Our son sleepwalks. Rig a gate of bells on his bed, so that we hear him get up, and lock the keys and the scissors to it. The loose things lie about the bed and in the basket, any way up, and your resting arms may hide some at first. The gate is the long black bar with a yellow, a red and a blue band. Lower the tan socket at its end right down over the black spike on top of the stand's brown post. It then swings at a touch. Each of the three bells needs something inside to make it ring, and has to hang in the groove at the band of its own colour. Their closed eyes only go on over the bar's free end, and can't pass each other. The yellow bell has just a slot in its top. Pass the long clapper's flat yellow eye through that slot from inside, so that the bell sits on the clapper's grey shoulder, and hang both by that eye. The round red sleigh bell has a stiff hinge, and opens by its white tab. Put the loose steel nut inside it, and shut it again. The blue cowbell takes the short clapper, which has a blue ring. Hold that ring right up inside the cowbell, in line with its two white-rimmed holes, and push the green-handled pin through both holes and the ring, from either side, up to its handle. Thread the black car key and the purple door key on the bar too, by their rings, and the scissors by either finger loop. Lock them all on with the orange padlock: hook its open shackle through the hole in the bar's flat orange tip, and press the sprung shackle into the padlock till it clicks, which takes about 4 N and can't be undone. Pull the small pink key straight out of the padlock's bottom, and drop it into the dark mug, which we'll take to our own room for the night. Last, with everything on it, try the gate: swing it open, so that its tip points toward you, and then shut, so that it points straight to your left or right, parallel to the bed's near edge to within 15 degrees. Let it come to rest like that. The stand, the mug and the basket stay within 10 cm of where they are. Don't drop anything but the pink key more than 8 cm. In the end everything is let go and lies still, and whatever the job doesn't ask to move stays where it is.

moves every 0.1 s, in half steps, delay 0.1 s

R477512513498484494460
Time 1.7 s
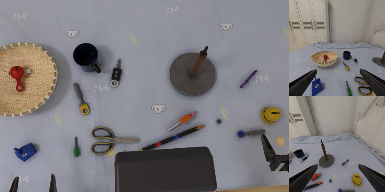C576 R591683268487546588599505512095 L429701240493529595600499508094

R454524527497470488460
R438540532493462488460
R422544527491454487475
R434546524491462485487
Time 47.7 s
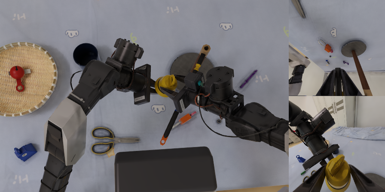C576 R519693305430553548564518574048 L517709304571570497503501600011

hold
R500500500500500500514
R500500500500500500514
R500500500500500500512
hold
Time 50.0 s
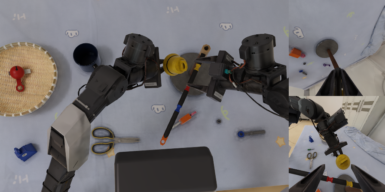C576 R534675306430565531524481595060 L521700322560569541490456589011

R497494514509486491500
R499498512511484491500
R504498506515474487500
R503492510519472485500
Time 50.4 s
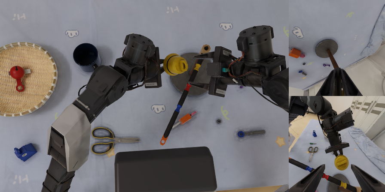C576 R534673307431568526507470595060 L521700322560569541490456589011

R503494510519472487500
R501500512521472487500
R499504514521474487500
R499504510510486493500
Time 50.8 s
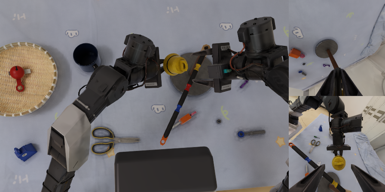C576 R535672309432570523487457589060 L521700322560569541490455589011

R500504506
R502504504
hold
hold
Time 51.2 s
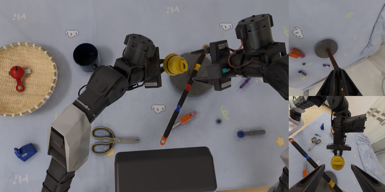C576 R534672310433571523483455588060 L521700322560569541490455589011

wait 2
R492514504500500498488
R486524507500502498488
R484528507500502500493
R486522503
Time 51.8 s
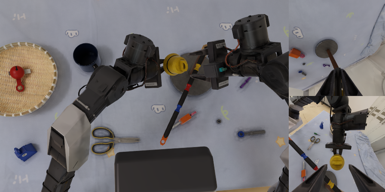C576 R533676311433571523483455588049 L521700322560569541490455589011

R492512502
R492506500
R490506501
R490506501
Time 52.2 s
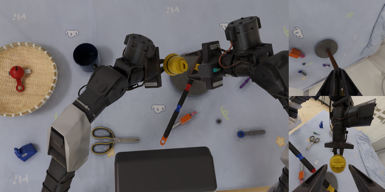C576 R531679312433571523483455588049 L521700322560569541490455589011

R490508501
R490508501
R494506500
hold
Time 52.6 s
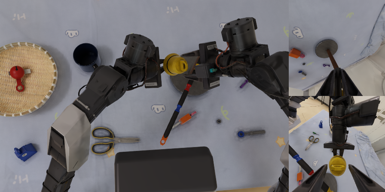C576 R530680312433570524483455588049 L521700322560569541490455589011

hold
hold
R498500498500502498460
R498500498500502498460
R498498498500500500465
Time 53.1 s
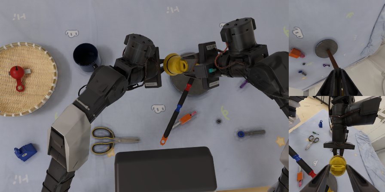C576 R529680313434571524484455588028 L521700322559569541490456589011

R500498498500500500473
R500498500500500500473
R500498500500500500473
hold
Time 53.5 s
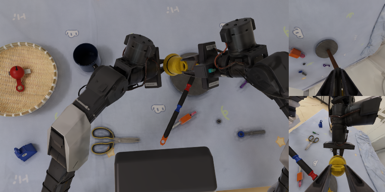C576 R529680313434571524484455588028 L521700322559569541490456589011

hold
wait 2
L500502500500502500518
L500502500500502500518
L500502500500500500514
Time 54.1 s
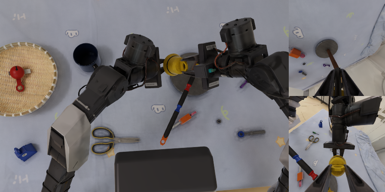C576 R529680312434571524483455588028 L521700322560569541490456589026

L500500500
hold
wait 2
L485484491
L471466480
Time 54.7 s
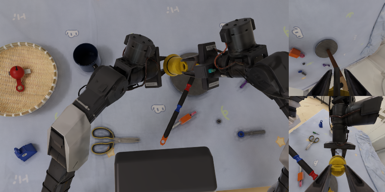C576 R529680312434571524484455588028 L521700321560569540491456589027

R511482481504498500490 L465456478
R525464459510494499490 L467452484
R531446444514494499490 L469460486
R536436440516494501490 L452466491508506500500
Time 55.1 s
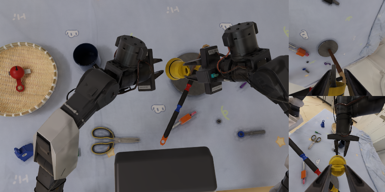C576 R532679308435572524481454587028 L516693318560569541490455589027

R536442438516492501490 L434468496514514505500
R538450438514492501490 L418464503516514505500
R527464458510496501490 L442470504512508503500
R527470454510494501490 L444474499512508503500
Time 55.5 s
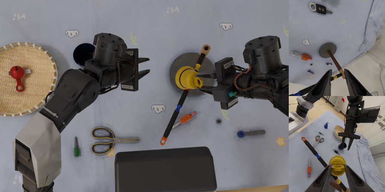C576 R538669297434570527477446581028 L503687318562567541500447585027

R530478440510488499490 L440476490516516505500
R535476426512484499490 L425474489518516505500
R525476451510492501490 L446472497512506503500
R517492449504488496490 L474482498
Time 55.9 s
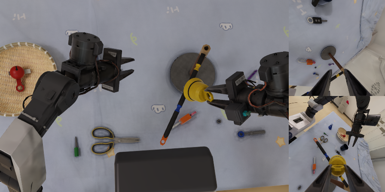C576 R542667288433570526470443576028 L494684316564565540511441580027

R512512437501482488490 L496494498
R512518431499480486490
R502524436497480486490
R494538440493482482490
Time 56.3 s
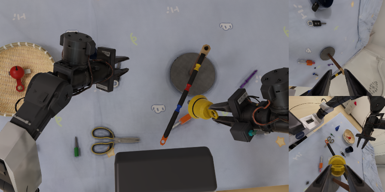C576 R544670277436575519457445572028 L492683315564565541510440579027

R491536449491484481490
R485540453491484483490
R477548455493484484490
R475558448491482481490
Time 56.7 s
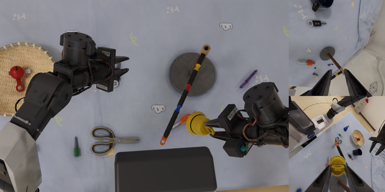C576 R542678267445583508443455569028 L492683315564565541510440579027

R471558448493480486490
R471556450495480488490
R471558448495480490490
R465558450496478494490
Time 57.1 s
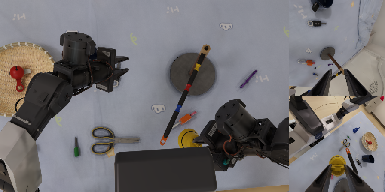C576 R537687259451587500432462563028 L492683315564565541510440579027

R461558454496476496490
R461556456498476498490
R447544475500476504490
R438530490502478508490
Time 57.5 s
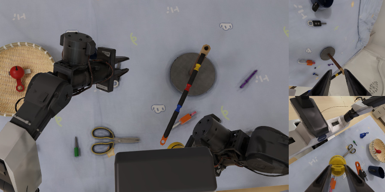C576 R528697251452587491422462550028 L492683315564565541510440579027

R440522502501482510490
R458516501502488506490
R469512510502492504490
R475506517502492506490
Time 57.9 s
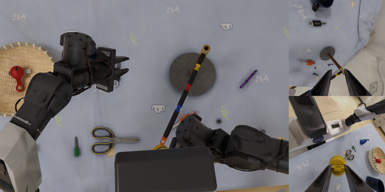C576 R519700251448585488420457542028 L492683315564565541510440579027

R477504519502494506490
R483506517502496504490
R485504513502496504490
R487504511
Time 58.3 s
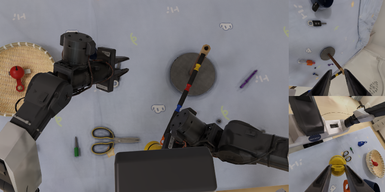C576 R516701254446583487420454538028 L492683315564565541510440579027

R487502511502498504490
R485502511502496504490
R487502509
R494502506
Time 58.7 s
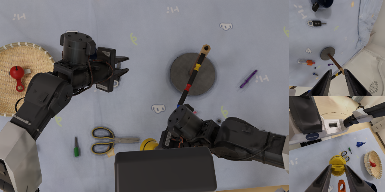C576 R513701256444582487420451536028 L492683315564565541510440579027

hold
hold
hold
R500500506
R499498512
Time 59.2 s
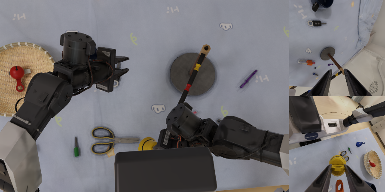C576 R513701257444582487420451536028 L492683315564565541510440579027

R499498514
R500500508
hold
hold
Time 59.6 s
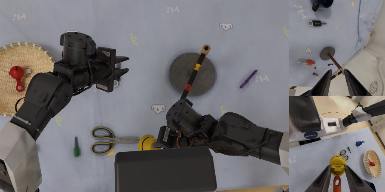C576 R513701259444582487420451536028 L492683315564565541510440579027

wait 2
R504498504
R506496506
R505496510
R505498512
